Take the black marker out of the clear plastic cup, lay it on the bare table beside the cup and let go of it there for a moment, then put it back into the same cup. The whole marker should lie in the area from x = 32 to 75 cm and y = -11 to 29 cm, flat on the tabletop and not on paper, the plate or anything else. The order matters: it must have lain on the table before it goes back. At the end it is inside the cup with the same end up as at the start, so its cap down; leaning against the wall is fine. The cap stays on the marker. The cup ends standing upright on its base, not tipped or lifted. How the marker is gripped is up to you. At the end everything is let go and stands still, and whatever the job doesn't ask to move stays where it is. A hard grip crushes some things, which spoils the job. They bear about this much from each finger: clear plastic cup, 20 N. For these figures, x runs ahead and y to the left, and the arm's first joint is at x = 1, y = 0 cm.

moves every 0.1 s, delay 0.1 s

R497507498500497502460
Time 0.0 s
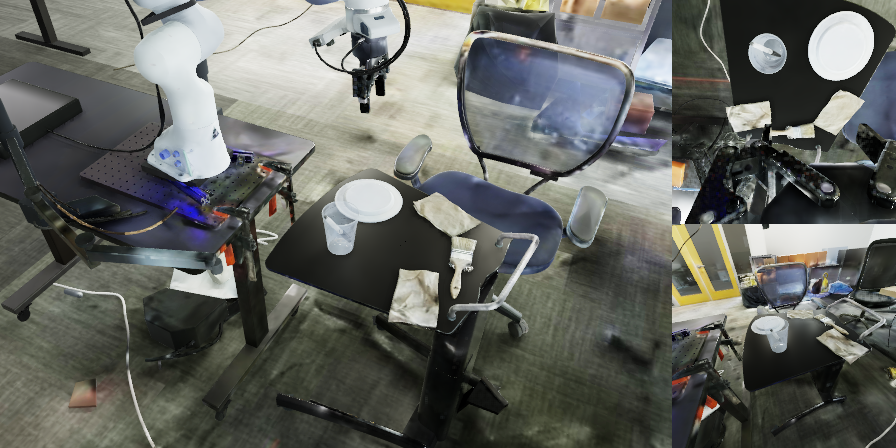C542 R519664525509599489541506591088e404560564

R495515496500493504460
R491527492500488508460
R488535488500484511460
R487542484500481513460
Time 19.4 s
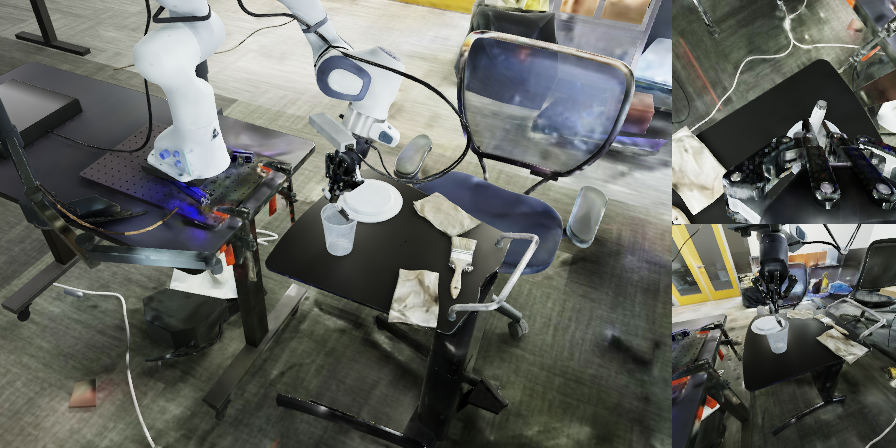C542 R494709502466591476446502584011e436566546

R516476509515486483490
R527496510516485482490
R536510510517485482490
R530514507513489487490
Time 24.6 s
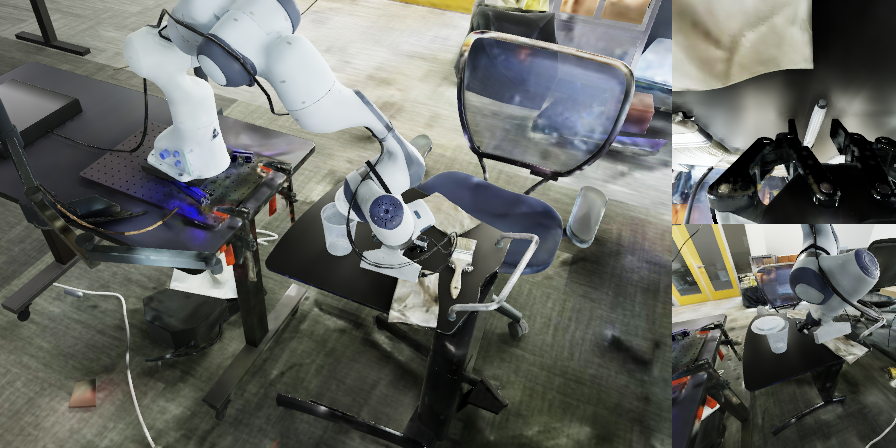C542 R541755509521581555407500536043e458611501

hold
hold
hold
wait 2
R498500499
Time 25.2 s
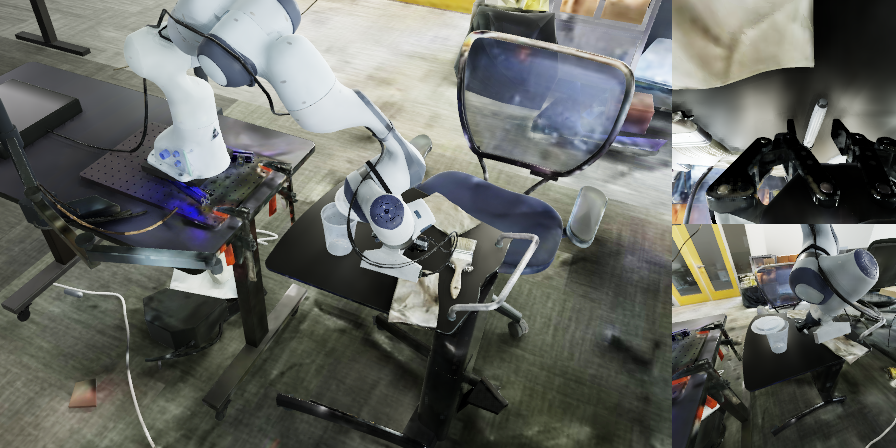C542 R542755509521581555407500536044e458611501

R498500498
R497500497
R497499497
R497499497
R497500497
R497500498
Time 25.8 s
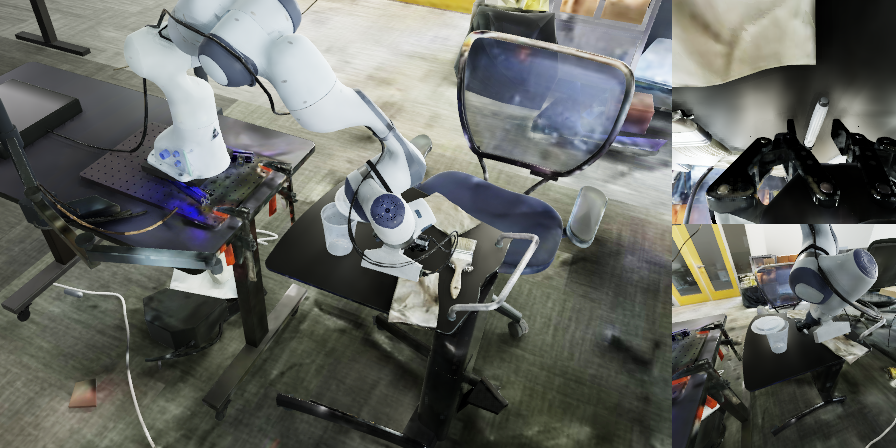C542 R542755510521581555407500536044e458611501

R497500499
R497499500
R497499500
R497499501
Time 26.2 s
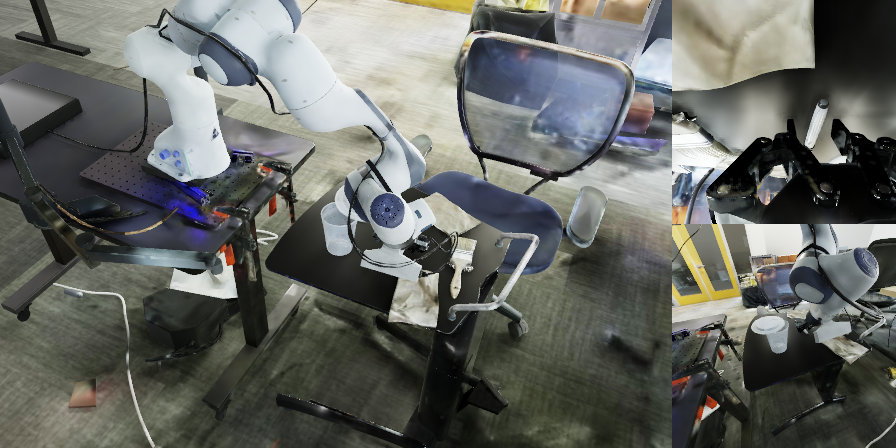C542 R542755509521581554407500537044e458611502

R498499501
R499499502
R499499502
hold
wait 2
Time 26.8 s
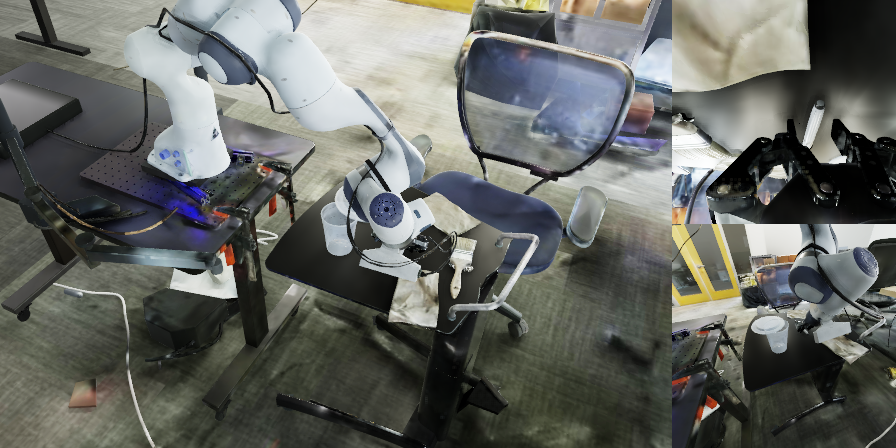C542 R541755509521582554407499537044e458610502

hold
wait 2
R501500501500499499460
R501500501500500499460
R501500501500500499460
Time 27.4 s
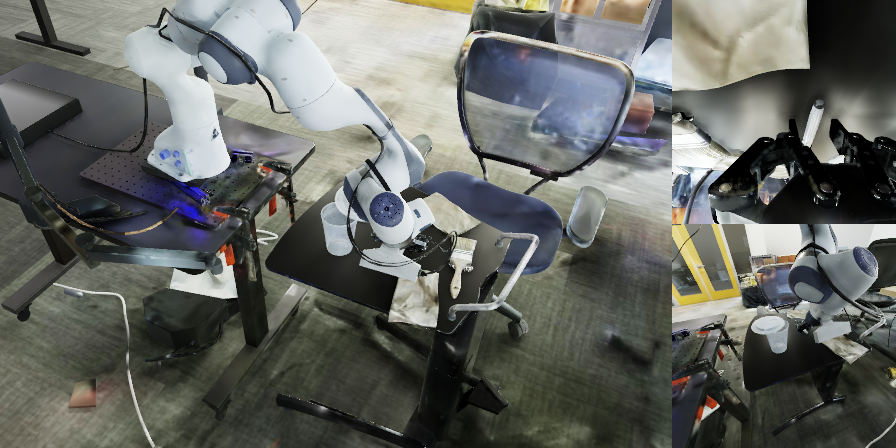C542 R541754509520582554407499536035e458610502

R500501501501500499470
R500501500501500500480
R500501500501500500489
R500501500501500500489
